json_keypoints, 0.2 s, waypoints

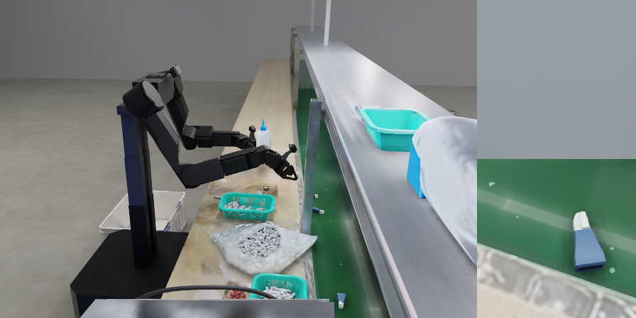R 623 -139 100, 70 27 -66, 35 -94 -2, 51. L 479 163 106, 67 -74 -2, -74 -67 0, 57. Camera 554 -1829 788, -9 93 -34, 100 10 0
{"right": {"points": [538.8, -171.2, 179.1, 610.3, -105.6, 100.1, 634.9, -171.8, 98.9]}, "left": {"points": [399.1, 252.0, 109.1, 450.8, 137.2, 106.0, 507.8, 188.5, 106.3]}}

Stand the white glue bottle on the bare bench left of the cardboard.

{"right": {"points": [581.2, -171.0, 146.4, 648.9, -113.6, 59.2, 669.0, -176.1, 58.4]}, "left": {"points": [395.9, 261.2, 77.7, 463.0, 160.3, 70.2, 489.6, 184.4, 69.9]}}
